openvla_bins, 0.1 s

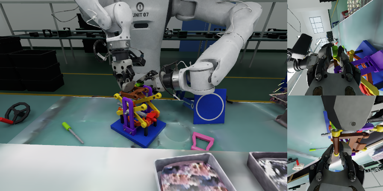R -67 -22 523, 11 94 33, 80 12 -59, 18. L -13 -52 591, -87 3 49, 21 92 33, 17. Camera 394, 0 -87 -49

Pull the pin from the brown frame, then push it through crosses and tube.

128 128 128 128 128 128 0 127 129 127 128 128 128 0
